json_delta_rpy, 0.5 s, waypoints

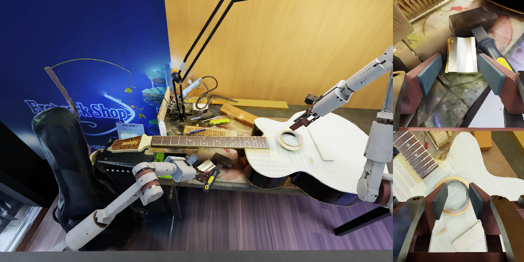R 585 -369 206, 22 26 -94, 76 -65 0, 33. L 506 -29 33, 44 -54 -72, -78 -63 -1, 56. Base. Head 0 48. Camera 113 -1 696, 67 -1 -75, -1 -100 0

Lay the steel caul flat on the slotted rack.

{"right": {"position": {"x": 0.0, "y": 0.1, "z": -0.1}, "rotation": {"roll": 0.0, "pitch": 0.0, "yaw": 0.1}, "grip": 0.44}, "left": {"rotation": {"roll": -0.1, "pitch": 0.0, "yaw": -0.2}, "grip": 0.06}, "head": {"pan": 0.0, "tilt": -0.1}}
